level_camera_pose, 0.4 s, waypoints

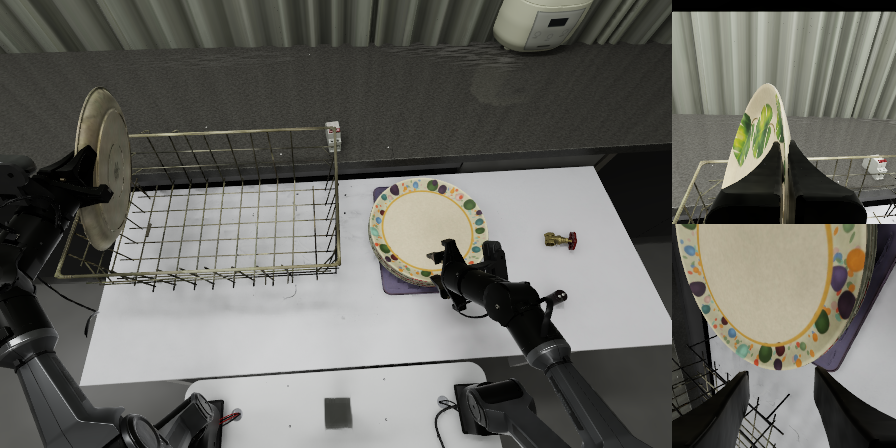R 212 712 273, -26 79 56, 22 61 -76, 46. L -390 428 347, 9 10 99, 99 -6 -9, 4. Camera 865, 0 88 47, 100 0 0
R553678318474579556522561424046 L402607337509510599599494491004

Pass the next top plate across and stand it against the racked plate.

R562692316487584553517554418047 L393617339509515598594466497000
